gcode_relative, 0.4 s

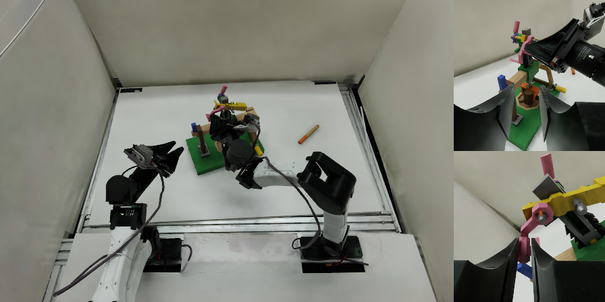R 372 75 275, 97 17 19, 25 -65 -72, 14. L 239 195 303, 76 -60 24, -62 -78 1, 30. Camera -191 23 964, 53 2 -85, -1 -100 -3

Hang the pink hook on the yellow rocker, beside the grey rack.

T1 G91 G1 X0.2 Y-1.1 Z-7.7 A-12.8 B-4.5 C0.5 S0.0
T2 G91 G1 X0.0 Y0.0 Z0.0 A0.0 B0.0 C0.0 S29.7
